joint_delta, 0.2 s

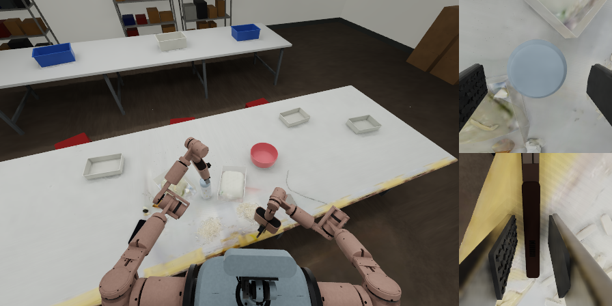R joints -40 84 30 -84 46 104 -80, 371 -140 14, 0 1 -100, 63 78 1, 24. L joints -155 -98 124 -58 -33 109 17, 596 224 222, 8 -11 -99, -82 -57 0, 81. Camera -49 70 1206, 65 1 -76, 3 -100 2

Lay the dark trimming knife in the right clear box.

R500500500500500500500491 L500500500500500500500501
